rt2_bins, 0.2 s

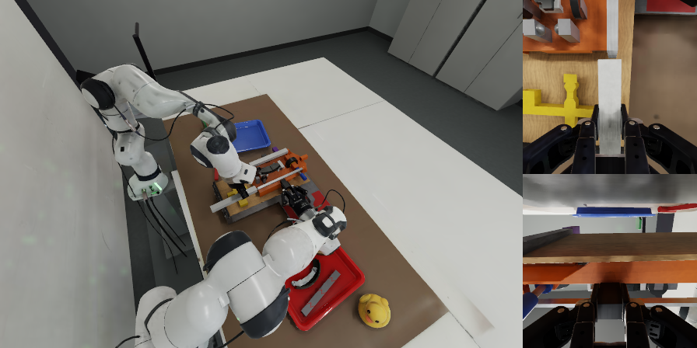R 591 -60 123, -6 100 1, -100 -6 1, 25. L 388 -41 159, 18 3 -98, 6 -100 -2, 25. Camera 245 -528 951, 26 55 -79, 90 -43 0

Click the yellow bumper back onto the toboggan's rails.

0 128 128 128 128 128 128 255 132 128 128 128 128 128 255
